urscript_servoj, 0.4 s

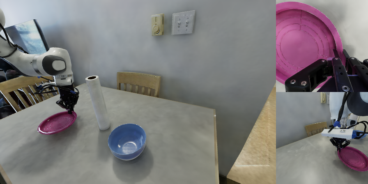R joints 2 34 16 -110 -10 131 99, 550 167 58, -18 -3 -98, 96 20 -18, 10. Camera 286 -468 429, 76 47 -45, 49 -87 -8
servoj([0.0283, 0.5857, 0.2725, -1.9156, -0.1682, 2.2816, 1.7201])
rq_move(227)

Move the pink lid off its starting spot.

servoj([0.0914, 0.4752, 0.2877, -2.1158, -0.1098, 2.3965, 1.9368])
rq_move(255)
